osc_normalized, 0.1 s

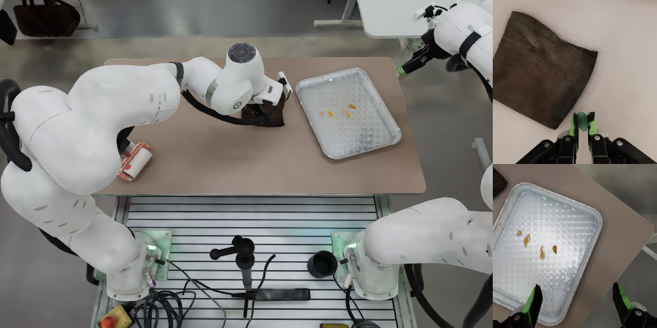R 514 -486 233, 32 29 -90, 67 -74 0, 87. L 420 -31 78, 11 -16 -98, -89 -45 -2, 14. Camera -164 10 971, 42 1 -91, 0 -100 -1

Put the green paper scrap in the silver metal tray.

[0.000, 0.000, 0.000, 0.000, 0.000, 0.000, -1.00, 0.007, -0.095, 0.002, -0.021, -0.013, 0.018, 0.99]
